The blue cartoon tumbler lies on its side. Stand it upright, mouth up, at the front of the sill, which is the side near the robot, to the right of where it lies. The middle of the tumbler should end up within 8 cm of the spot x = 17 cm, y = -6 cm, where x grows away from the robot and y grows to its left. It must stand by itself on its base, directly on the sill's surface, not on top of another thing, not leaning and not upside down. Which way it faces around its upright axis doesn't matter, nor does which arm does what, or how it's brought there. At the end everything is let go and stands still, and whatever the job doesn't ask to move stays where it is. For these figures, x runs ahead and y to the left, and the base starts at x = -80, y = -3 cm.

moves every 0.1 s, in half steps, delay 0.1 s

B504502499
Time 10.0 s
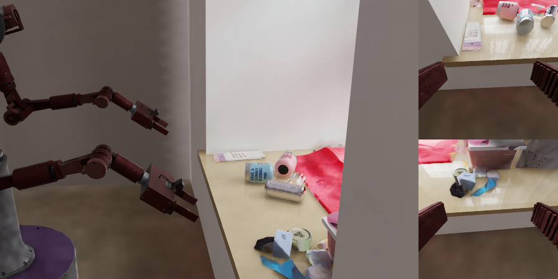C520 R493668569581558504506500400092e343646554 L456677776581558509510501401093e304650764 E500543

R494506503 L494514503 B509503495
R494506503 L494514501 B514505493
R496504504 L496508502 B517506491
R496504504 L494508501 B518507491
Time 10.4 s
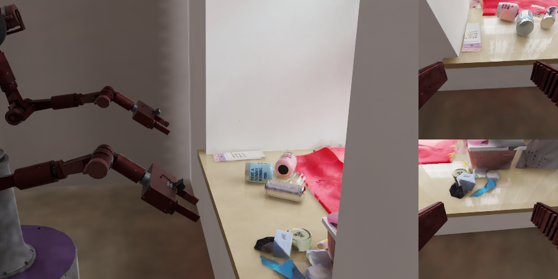C520 R495668569581558504505500400092e345646555 L459677776581557509510501400093e307650764 E500543

R496506502 L496508502 B519508490
L498504502 B518508490
L498504502 B519508490
B519508490
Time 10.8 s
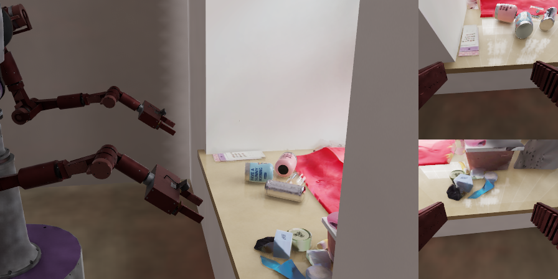C520 R497668568581558503503500400092e347646556 L465678776581558507508501400093e313650766 E500543

B519507490
B518507490
B518507490
B518507490
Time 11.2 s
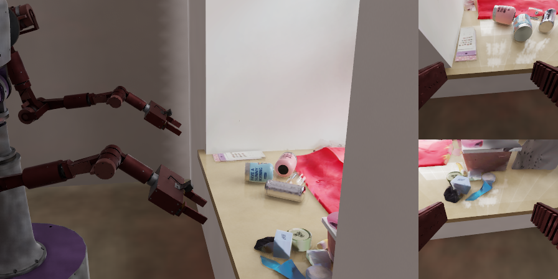C520 R500668566581558501501500400092e350646557 L472678775582558506506501400093e319650768 E500543

B518508490
B519508490
B519508490
B519508490
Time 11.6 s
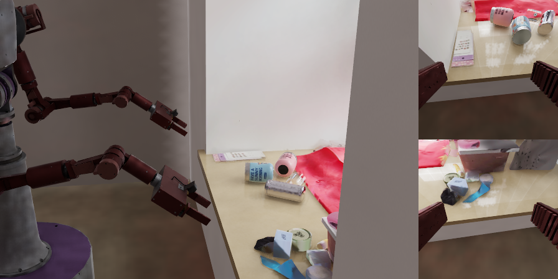C520 R503668565581558499499500400092e352646559 L478678774582558504504501400093e326650770 E500543

B518507490
B518507490
B518507490
B518508490
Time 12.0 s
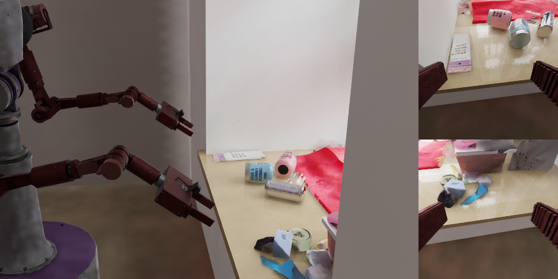C520 R505668563581558498498500400092e355646560 L485678772582558503502501400093e332650772 E500543

B518508490
B518508490
B518508490
B519507491
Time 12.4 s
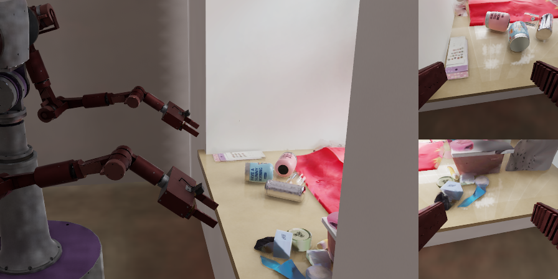C520 R508668561581558496496500400092e357646561 L491678771582558501500501400093e339650773 E500543

B519507491
B519507490
B518508490
B518508490
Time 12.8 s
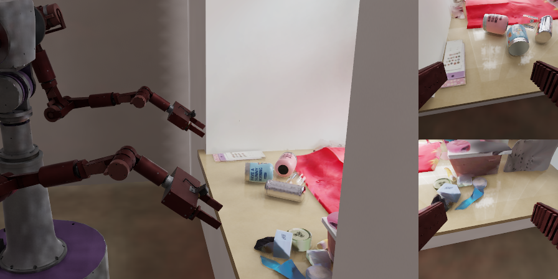C520 R511668560581558495494500400092e360646562 L498678770582558500498501400093e346650774 E500543

B518508490
B518508490
B518507490
B518507490
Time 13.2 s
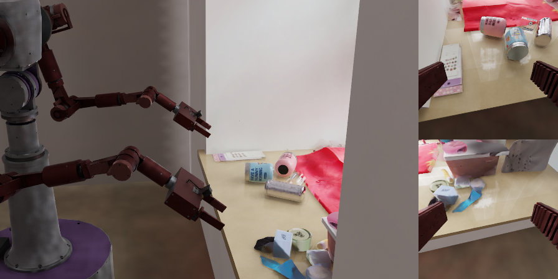C520 R513668558581558493492500400092e363646563 L505678768582558498496501400093e353650776 E500543

B518507490
B518508490
B519508490
B519508490
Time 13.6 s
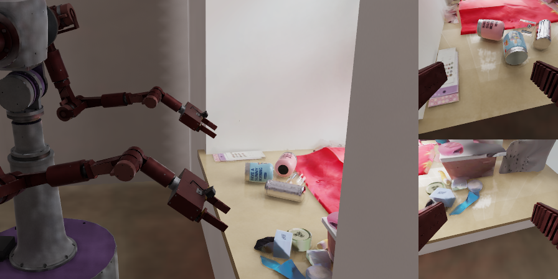C520 R515668556581558492490500401092e365646564 L511678766582558496495501400093e359650777 E500543

B519508490
B518507490
B518507490
B518507490
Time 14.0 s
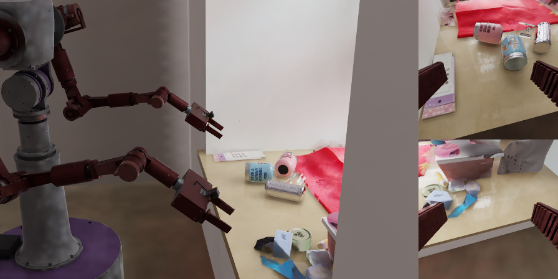C520 R518668554581558490488500401092e368646565 L518678764582558495493501400093e366650778 E500543

B518508490
B518508490
B518508490
B518508490
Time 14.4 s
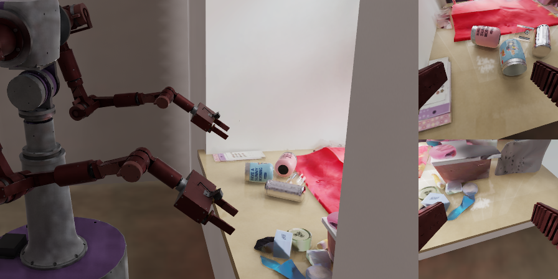C520 R521668552581558488486500401092e371646566 L525678762581558493491501400093e373650779 E500543

B518508490
B518507490
B518507490
B518507490
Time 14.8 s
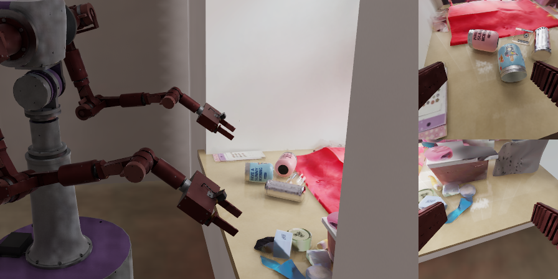C520 R523668550580558487484500401092e373646567 L530678760581558492489501401093e379650780 E500543

B518508490
B518508490
B518508491
B518508490
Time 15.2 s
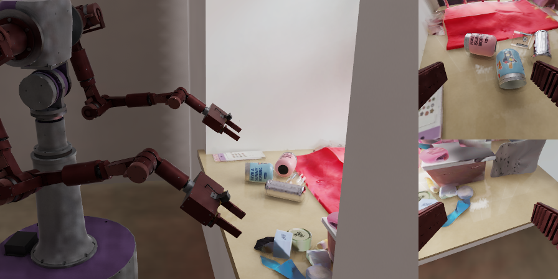C520 R525668548580558486482500402092e376646568 L536678758581558490487501401093e386650780 E500543

B518508490
B518507490
B518507490
B518507490
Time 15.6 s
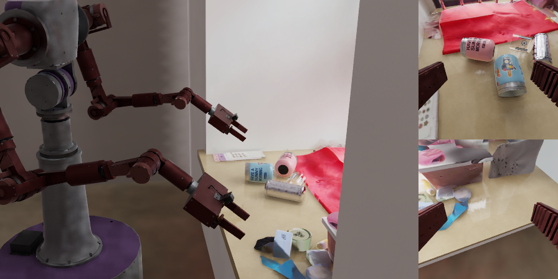C520 R527668546580558484481500402092e378646569 L543678756581558489485501401093e392650781 E500543

B518508490
B518508490
B518508490
B519508490
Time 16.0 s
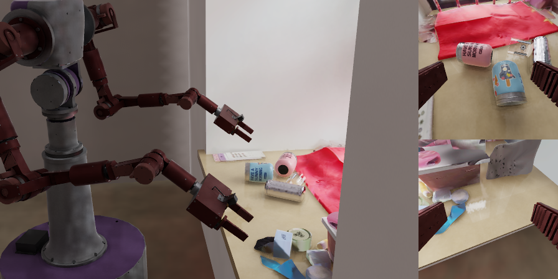C520 R529668544580558483479500402092e381646569 L549678753581558487483501401093e399650781 E500543

B519508490
B519508490
B514506493
B509504496
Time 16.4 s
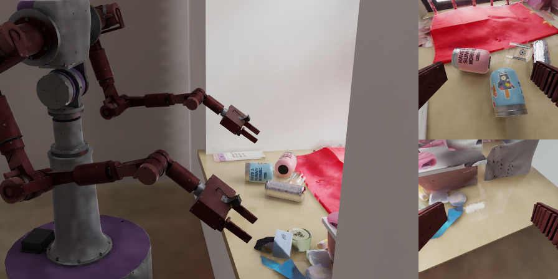C520 R532668542579558481477500403092e384646570 L555678751580558486481501402093e405650781 E500543

hold
hold
hold
hold
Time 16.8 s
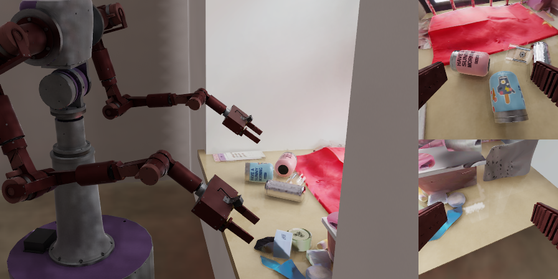C520 R533668541579558481476500403092e385646570 L557678750580558485481501402093e408650781 E500543

hold
L496500491501498506500
L493502483500498512500
L484518471503496524500
L476530460505494534500
L480544459503492536500
